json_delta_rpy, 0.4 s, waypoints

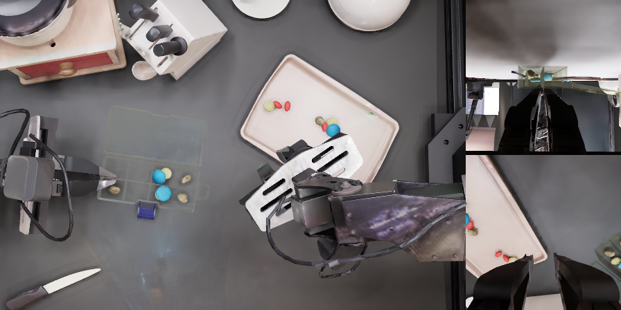R 13 -114 76, 17 10 -98, -55 84 -1, 21. L -4 114 37, -9 -89 -44, 100 -10 0, 0. Camera -2 19 702, 4 -12 -99, -1 -99 12

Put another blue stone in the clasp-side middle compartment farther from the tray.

{"right": {"position": {"x": 22.9, "y": -97.8, "z": -16.5}, "rotation": {"roll": -4.9, "pitch": 7.4, "yaw": 1.5}}, "left": {"position": {"x": 1.3, "y": 8.9, "z": -9.5}, "rotation": {"roll": 2.4, "pitch": 0.0, "yaw": 0.2}, "grip": 0.00}}
